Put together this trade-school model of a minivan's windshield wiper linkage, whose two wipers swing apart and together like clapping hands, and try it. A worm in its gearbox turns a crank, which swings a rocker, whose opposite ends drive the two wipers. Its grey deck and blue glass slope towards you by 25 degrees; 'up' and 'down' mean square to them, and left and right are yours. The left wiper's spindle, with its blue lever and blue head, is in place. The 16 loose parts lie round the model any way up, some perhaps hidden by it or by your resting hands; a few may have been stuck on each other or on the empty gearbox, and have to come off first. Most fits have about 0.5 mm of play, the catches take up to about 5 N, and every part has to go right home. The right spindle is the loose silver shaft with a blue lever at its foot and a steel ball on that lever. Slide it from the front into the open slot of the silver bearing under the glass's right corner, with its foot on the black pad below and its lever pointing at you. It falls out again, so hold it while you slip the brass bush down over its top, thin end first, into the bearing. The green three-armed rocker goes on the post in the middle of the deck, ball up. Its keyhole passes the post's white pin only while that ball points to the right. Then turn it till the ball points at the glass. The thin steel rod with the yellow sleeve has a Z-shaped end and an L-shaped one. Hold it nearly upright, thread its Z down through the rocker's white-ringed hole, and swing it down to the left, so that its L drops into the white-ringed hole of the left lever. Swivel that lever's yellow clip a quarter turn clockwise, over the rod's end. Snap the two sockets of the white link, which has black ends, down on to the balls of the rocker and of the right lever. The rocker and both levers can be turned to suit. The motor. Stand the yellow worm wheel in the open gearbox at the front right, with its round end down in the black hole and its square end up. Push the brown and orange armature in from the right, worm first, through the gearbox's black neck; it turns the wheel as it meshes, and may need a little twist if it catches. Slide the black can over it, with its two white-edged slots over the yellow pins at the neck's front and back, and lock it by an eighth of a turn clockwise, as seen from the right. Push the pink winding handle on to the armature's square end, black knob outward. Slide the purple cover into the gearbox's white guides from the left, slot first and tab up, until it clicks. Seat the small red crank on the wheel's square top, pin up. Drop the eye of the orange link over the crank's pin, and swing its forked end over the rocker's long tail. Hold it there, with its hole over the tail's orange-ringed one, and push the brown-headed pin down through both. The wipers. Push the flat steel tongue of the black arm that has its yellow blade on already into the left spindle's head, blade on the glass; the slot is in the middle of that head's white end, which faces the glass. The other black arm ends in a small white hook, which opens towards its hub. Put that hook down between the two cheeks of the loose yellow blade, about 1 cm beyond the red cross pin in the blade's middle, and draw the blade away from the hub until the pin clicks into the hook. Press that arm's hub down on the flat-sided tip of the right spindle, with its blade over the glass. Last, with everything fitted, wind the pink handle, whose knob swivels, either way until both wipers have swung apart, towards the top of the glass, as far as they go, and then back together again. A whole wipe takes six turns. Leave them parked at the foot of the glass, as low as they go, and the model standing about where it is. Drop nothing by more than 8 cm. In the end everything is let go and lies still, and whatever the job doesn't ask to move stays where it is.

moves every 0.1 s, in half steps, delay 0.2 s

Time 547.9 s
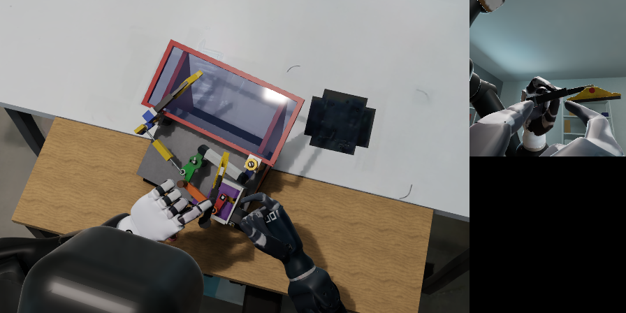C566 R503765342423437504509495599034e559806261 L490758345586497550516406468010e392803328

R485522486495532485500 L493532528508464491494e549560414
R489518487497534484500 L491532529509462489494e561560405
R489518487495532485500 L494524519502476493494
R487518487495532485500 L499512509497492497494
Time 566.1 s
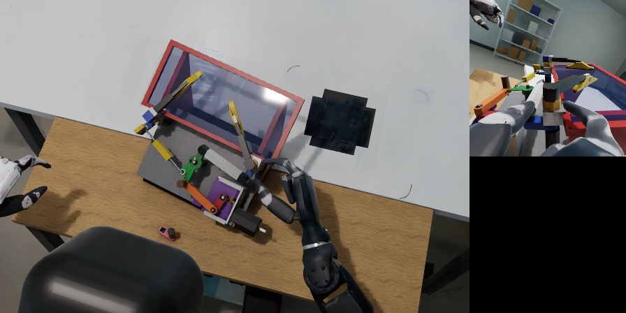C566 R512781369413503550545460580031e568796274 L413775363564569535518443580035e354794279

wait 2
R499488485502498495527
R500478470502496489527
R491474467507490477513
R481476470509488465500
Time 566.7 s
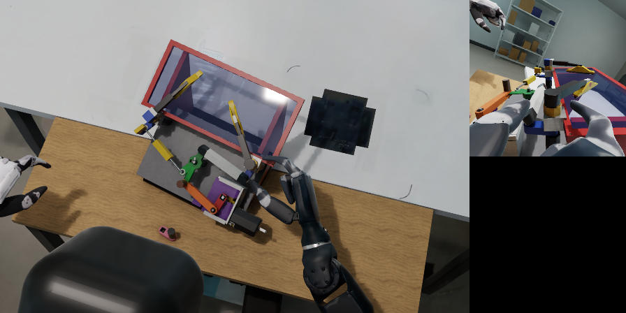C566 R511779367413503548543459580049e569795274 L413775363564569535518443580035e354794279

R472478474510486461500
R468478475510486463500
R468488479508488461500
R466496482508488461500
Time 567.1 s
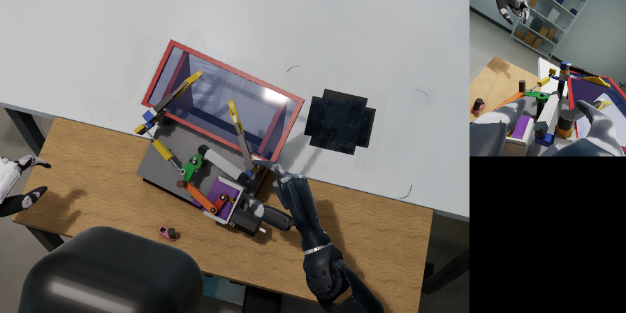C566 R506775361411519542526446580055e574788275 L413775363564569535518443580035e354794279

R467500484510486461500
R468504486510488461500
R468510488508488461500
R466514488506488462500
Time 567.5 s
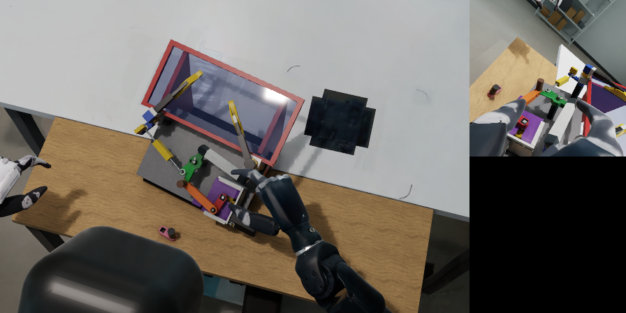C566 R498776357416541535503439579055e578781280 L413775363564569535518443580035e354794279

R468518492508488461500
R466520495509488463500
R465524497506488462500
R461526496506488462500
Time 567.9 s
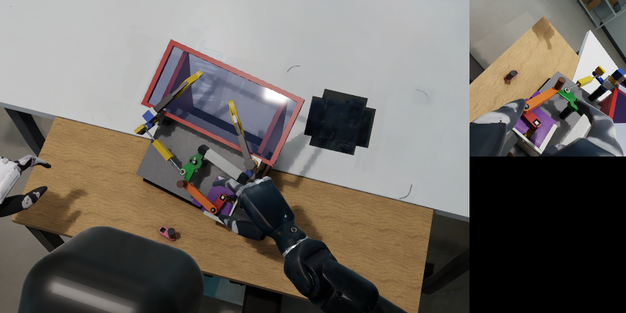C566 R492782354428562530479439576055e578776286 L413775363564569535518443580035e354794279

R458528495505488465500e439574514
R449554479496488470500
R442568473492486469500
R451546487499488466500e445528536
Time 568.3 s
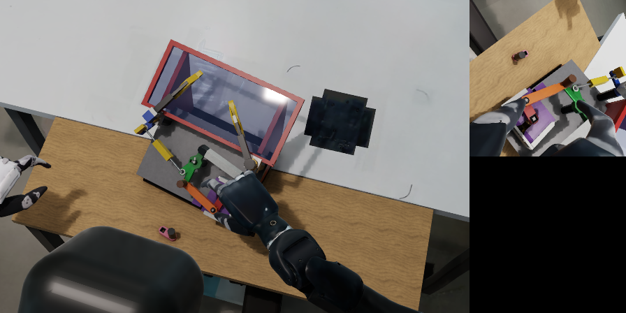C566 R486790354449581528454447571055e570779293 L413775363564569535518443580035e354794279

R451538493501488466500e444518540
R446542489499486466500
R446542489501486466500
R450534496503486465500e435508543
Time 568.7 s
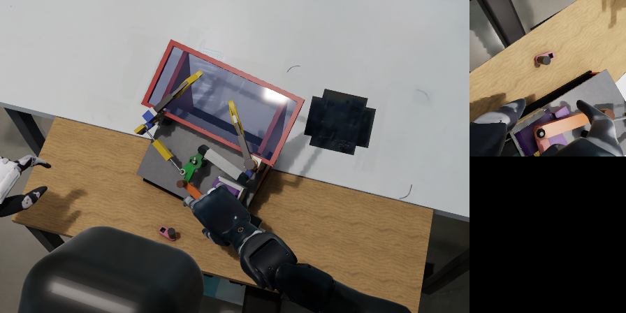C566 R479801351471593524436463567055e561784299 L413775363564569535518443580035e354794279

R448534497501486466500e427512540
R443540488499486466500
R440540486499486466500
R445530493500486468500
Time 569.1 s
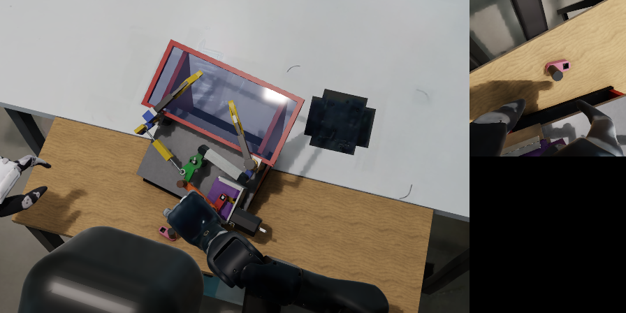C566 R473809350492597523425479563055e551784306 L413775363564569535518443580035e354794279

R460510499500490481500e438520511
R466508501500492487500e446532497
R468530488495494487500
R473538484493494486500
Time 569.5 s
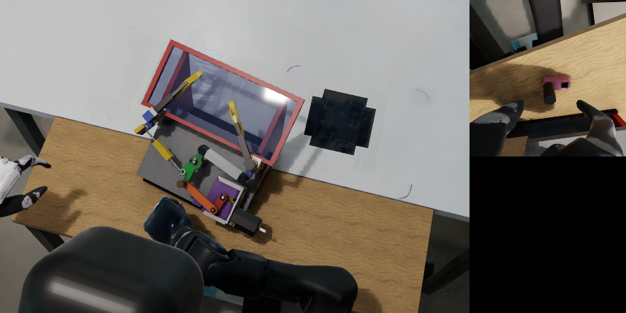C566 R466813351509597524418494557055e539784312 L413775363564569535518443580035e354794279

R479514494497496492500
R490512501e484516491
R498512505e493520486
R501520502
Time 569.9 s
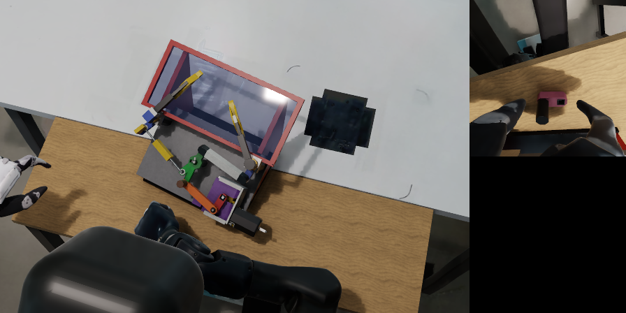C566 R462818350517596523416502554055e533787312 L413775363564569535518443580035e354794279

R503522501
R504518505
R504516505
R503510501
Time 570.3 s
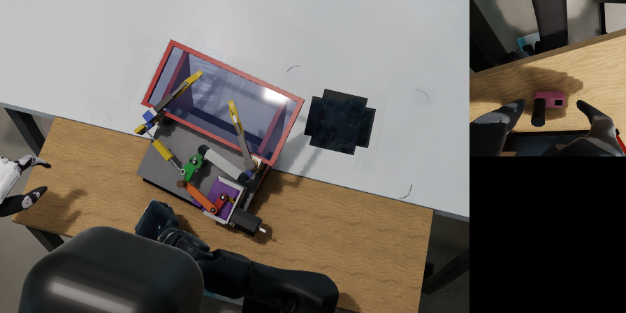C566 R462821351516596522416502555055e532789311 L413775363564569535518443580035e354794279

R502506499
R501504497
R501504497
R501504497
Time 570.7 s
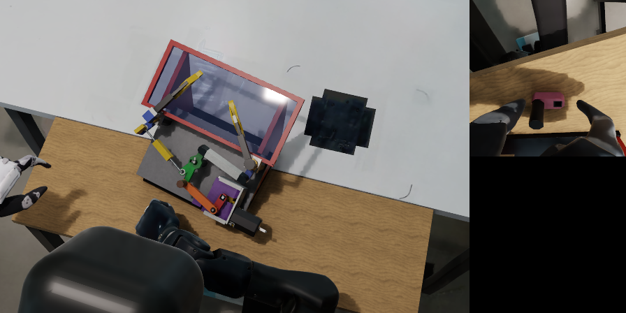C566 R463822351516596522416502555055e533789310 L413775363564569535518443580035e354794279

R501504497
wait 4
R503506503
R505512509
R508514510
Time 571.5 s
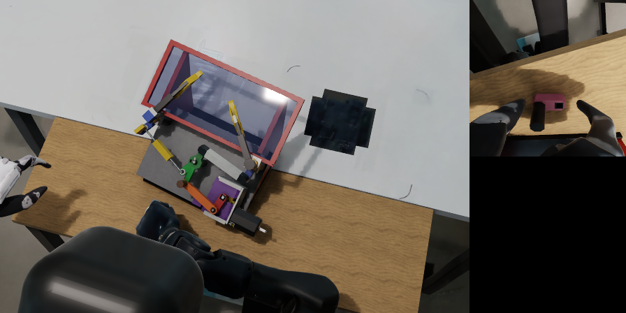C566 R463822351516596522416501554056e533790310 L413775363564569535518443580035e354794279

R510514509
R506512506
R508512504
R506510504
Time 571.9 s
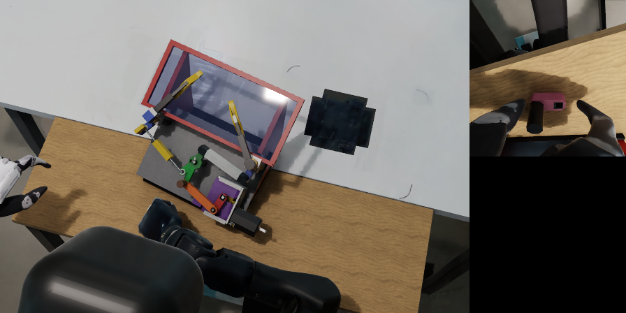C566 R464825353516596522416501555056e534790309 L413775363564569535518443580035e354794279

R506508504
R503506503
R503504501500500500484
R502504499500500500484
